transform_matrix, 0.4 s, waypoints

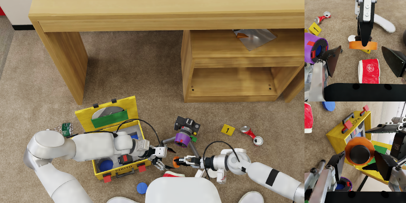R 347 -57 282, 17 84 -52, 3 52 85, 52. L 353 -36 287, -9 -78 -62, -99 16 -6, 75. Camera -8 50 1581, 47 1 -88, 0 -100 -1
right matrix: -0.984 0.034 0.175 0.347 0.167 0.520 0.838 -0.057 -0.062 0.854 -0.517 0.282; gripper: 0.052
left matrix: -0.142 -0.986 -0.092 0.353 -0.602 0.160 -0.782 -0.036 0.786 -0.055 -0.616 0.287; gripper: 0.075

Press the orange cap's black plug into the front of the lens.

right matrix: -0.984 0.034 0.174 0.347 0.166 0.519 0.838 -0.057 -0.062 0.854 -0.517 0.283; gripper: 0.030
left matrix: -0.142 -0.985 -0.098 0.349 -0.601 0.164 -0.782 -0.045 0.786 -0.052 -0.616 0.279; gripper: 0.070
